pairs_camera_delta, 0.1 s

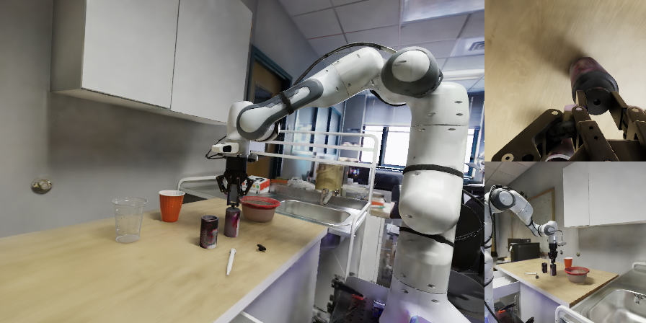R -31 144 826, -8 99 6, 97 10 -22, 31. Camera 464, 9 -99 -6

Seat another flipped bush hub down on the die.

position x=+2 y=+1 z=+0 rotation rx=+0.0 ry=-0.2 rz=+0.1 grip=-30
